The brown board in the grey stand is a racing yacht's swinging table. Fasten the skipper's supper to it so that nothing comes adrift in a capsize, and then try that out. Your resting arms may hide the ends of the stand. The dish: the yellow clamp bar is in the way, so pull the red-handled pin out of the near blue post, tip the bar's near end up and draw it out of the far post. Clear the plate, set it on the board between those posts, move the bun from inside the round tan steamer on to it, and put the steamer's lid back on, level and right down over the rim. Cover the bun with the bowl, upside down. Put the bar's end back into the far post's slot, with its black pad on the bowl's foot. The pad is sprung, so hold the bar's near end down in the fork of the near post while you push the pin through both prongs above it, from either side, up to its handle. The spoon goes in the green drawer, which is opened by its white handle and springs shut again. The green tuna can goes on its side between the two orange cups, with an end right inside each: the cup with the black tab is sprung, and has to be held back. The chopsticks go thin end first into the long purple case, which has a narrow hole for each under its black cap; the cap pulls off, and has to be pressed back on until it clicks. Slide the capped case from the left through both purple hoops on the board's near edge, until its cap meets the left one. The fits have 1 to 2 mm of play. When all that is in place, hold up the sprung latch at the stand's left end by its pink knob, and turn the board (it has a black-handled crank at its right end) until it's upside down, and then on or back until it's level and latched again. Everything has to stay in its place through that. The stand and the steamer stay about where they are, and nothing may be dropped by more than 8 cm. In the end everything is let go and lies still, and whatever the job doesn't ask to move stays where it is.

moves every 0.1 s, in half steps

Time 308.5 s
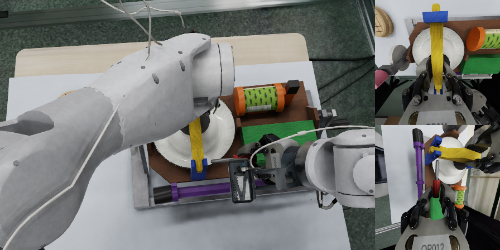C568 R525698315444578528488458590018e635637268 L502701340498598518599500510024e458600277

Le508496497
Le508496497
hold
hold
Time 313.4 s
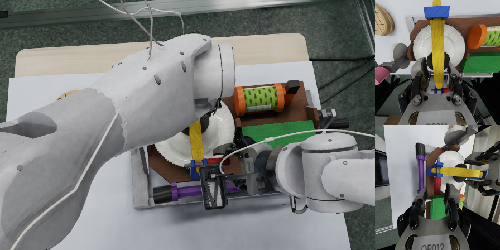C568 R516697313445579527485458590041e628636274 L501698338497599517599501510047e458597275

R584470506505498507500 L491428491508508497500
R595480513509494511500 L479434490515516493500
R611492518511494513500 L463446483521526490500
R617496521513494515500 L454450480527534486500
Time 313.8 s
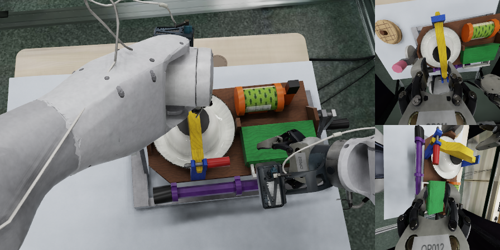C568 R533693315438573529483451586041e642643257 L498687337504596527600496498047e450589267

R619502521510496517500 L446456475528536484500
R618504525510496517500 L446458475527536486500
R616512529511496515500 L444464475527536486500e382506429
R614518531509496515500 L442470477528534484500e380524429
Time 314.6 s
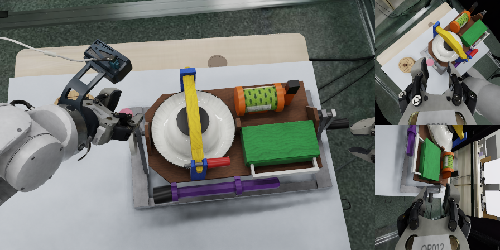C568 R577697325420550532486432572041e649656228 L475674330546572552580492440047e406594238

R593558535509496513500 L431516484526530484500e417592440
R591560537509496511500 L439520486524530484500e430596449
R571566537505496509500 L462532500519524486500
R551570537504498504500 L479544510515518489500
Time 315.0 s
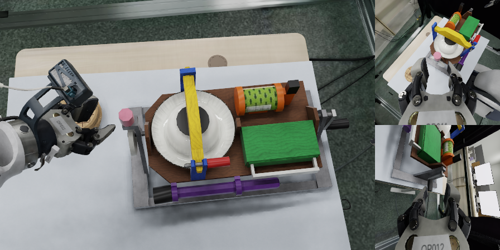C568 R594709334413538532490424564041e648654241 L464679328566555551561499421047e393611231

R521576534502498502500 L503552512509514493500
R501582534500498502500e473530570 L514554517507508495500
R483578531e472540560 L521544516502506498500
R477568530 L521534514
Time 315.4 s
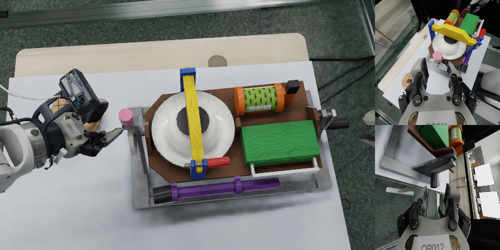C568 R592723341412536531491423563041e643658254 L467688332571551549556501417047e395613240

R474546520500500500500 L522522518
R473530514 L525520516
R473518512 L525520516e511510531
R471514511 L523520516e509512529
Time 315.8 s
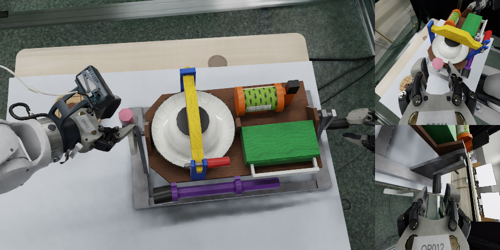C568 R586728344412536531491423563041e640661260 L472691335571551549556501417047e398613246

R469514511 L513512509
R467514509 L504504504
R480508504
R494502499
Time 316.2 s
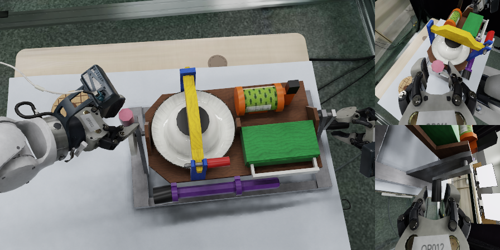C568 R581730346412536531491423563041e638662262 L473692336571551548556500417047e399614248

hold
hold
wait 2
R502500500500500500460 L500500500502500500460
R502500500500500502460 L500500500502500500460
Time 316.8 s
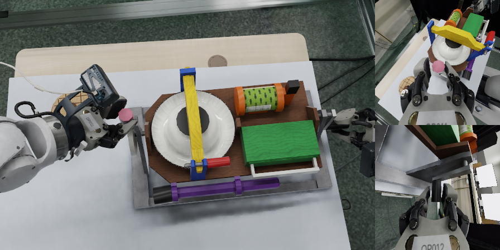C568 R581730346412536531491423563027e638662262 L473692336571551549556501417032e399614248

R502502500500500502472 L500502498500500500466
R502502500500500500476 L500502498500500500470
R502502500500500498476 L500494498500500500470
R502502500498500500477 L500486498500498500470
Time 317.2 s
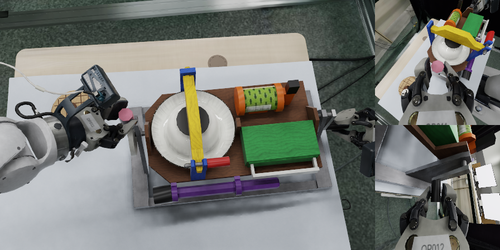C568 R581730346412535531492423563025e638662262 L474692336571551549556501417030e399613248

L500478498
L500476500
L500484500
L500492500
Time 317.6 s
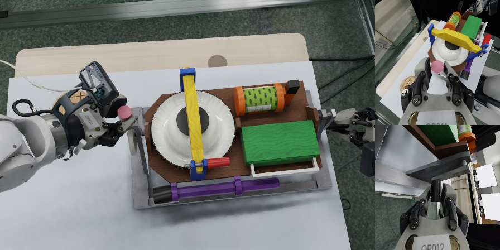C568 R581730346411535531492423563025e638662262 L474689336570551549557501418030e398613246

L500496500
L500496500
L500496500
hold
hold
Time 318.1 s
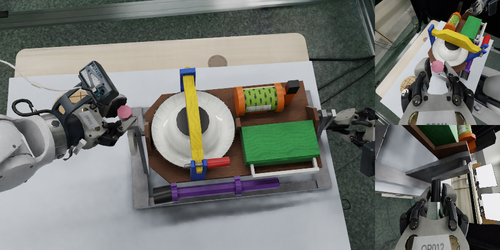C568 R581730346411535530492423563025e638662262 L474689336570551549557501418030e398613246

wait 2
R500502496
R499502494
R501502486
R502500480
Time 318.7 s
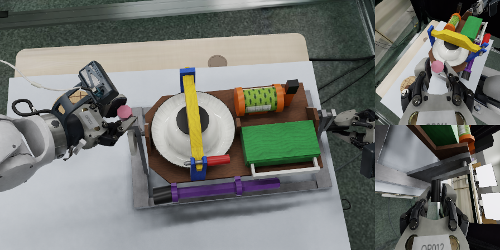C568 R581730345411535531492423563025e639662261 L474689336570551549557501418030e398613246

R503496470
R503492464
R504486462
R503482464
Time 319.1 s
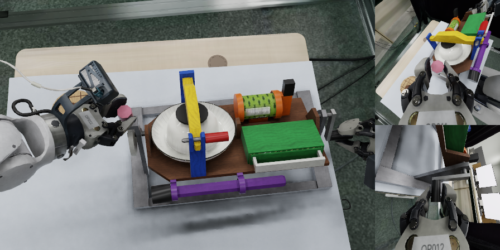C568 R582728338412535531492423564025e642660255 L474689336570551549557501418030e398613246

R503478466
R501474470
R500470474
R500466478
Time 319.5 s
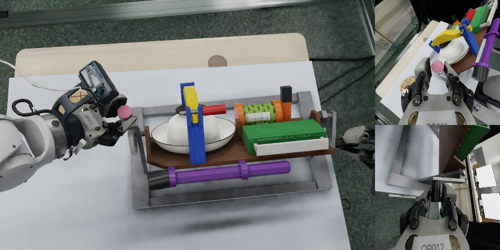C568 R583724332412536531491424564025e646657247 L474688336571551549557501418030e398613246

R500460482
R499458486
R499454494
R498452498
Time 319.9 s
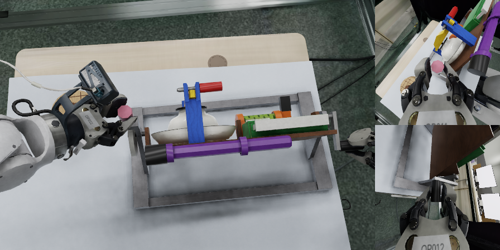C568 R583717329412536530491425565025e648656242 L474688336571551549557501418030e398613246

R498450504
R497450510
R497448516506500501490
R496444522508500501490
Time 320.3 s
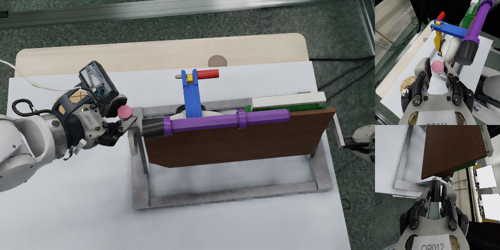C568 R583711329412537529490426566025e648655239 L474688336571551549557501418030e398613246

R495444530508500501490
R495446532508500503490
R495450536508500503490
R495454538
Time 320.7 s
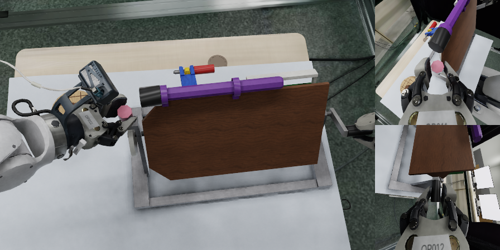C568 R582704334412536529490425565024e648655241 L474689336571551549557501418030e398613246

R494460542
R494464542
R494472542
R494478544
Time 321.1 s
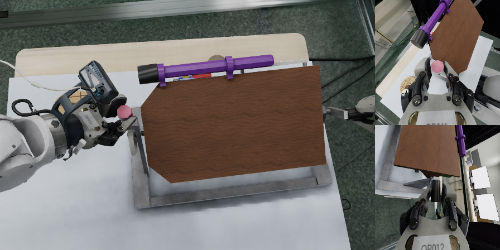C568 R582700340411535530491424564024e647654245 L473689336570551549557501418030e398613246

R495488536
R498494526
R498498522
R498500522
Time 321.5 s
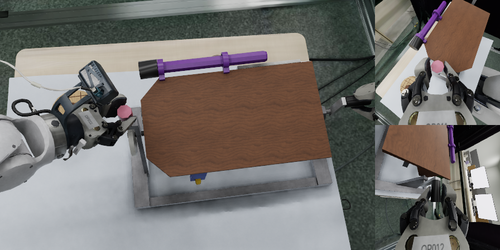C568 R581697346411535530491423563024e645654251 L473689336570551549557501418030e398613246

R498502522
R498504520
R498510526e488512523
R497514532e485516531
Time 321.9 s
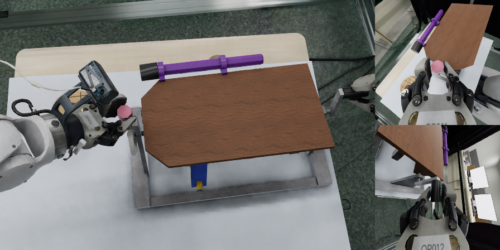C568 R580698351411534530492422563024e643654256 L473689336570551549557501418030e398613246

R497520534
R497526532
R499532528
R500536524
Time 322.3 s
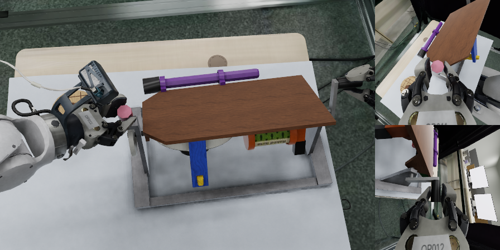C568 R579700357411534531492422562024e639656262 L473689336570551549557501418030e398613246

R500540520
R501544516
R501548510
R501550506
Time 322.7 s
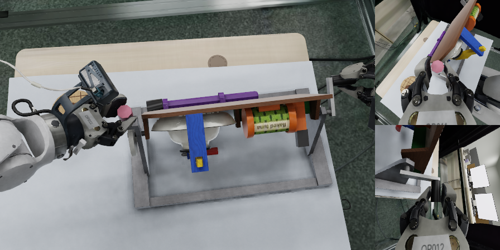C568 R579707362411534531492422562024e635659268 L474688336571551549557501418030e398613246

R502550500
R500548498
R501546492
R501544490
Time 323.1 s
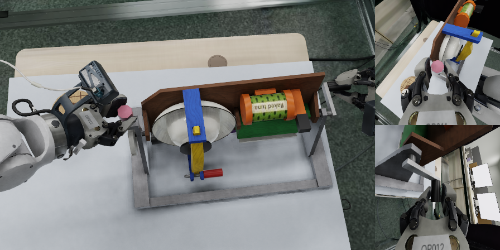C568 R579716363412535531492422562024e632662270 L474688336571551549557501418030e398613246

R501542486
R502540482
R502536478
R500534476
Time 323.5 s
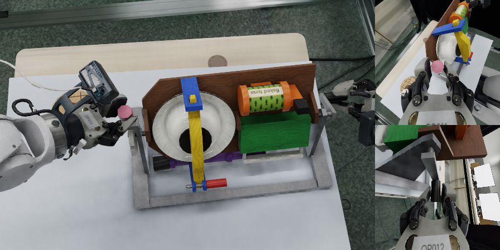C568 R580723359411535531491423563024e632665270 L474688336571551549557501418030e398613246

R503530472 L500504500
R503528468 L498508500
R501524466 L498510500
R501520464 L498512500
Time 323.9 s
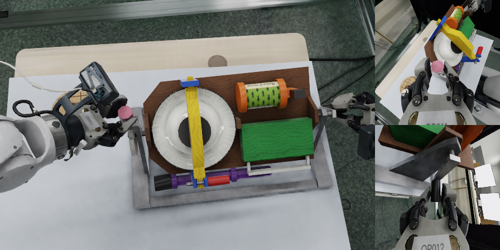C568 R580728354412535531491422563024e634666266 L474689336571551549557501418030e398613247

R501514468 L498508500
R500510474 L498504500
R499506484
R499504492
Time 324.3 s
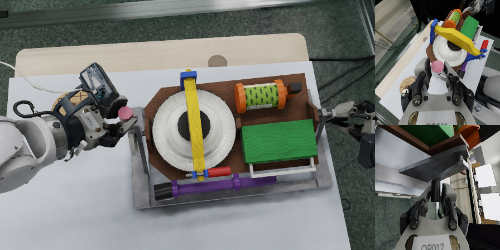C568 R581729350411535531492423563024e636665264 L474690336571551549557501418030e398613247

R498502496
R498502496
R498502496
R498502498
R498502498
R498502498
R498502498
R498502498
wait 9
R499502494 L500502500500500500521
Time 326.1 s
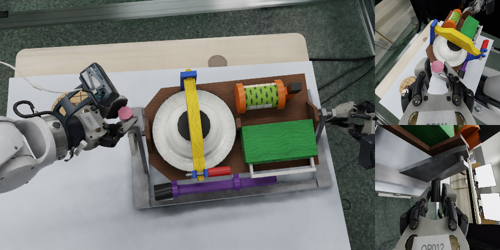C568 R581730350411535531491423563024e636665263 L474690336571551549557501418031e398613247

R501504490 L500504500500500500521
R501504486 L498502500500500500517
R499504486
R499502488 L487492493
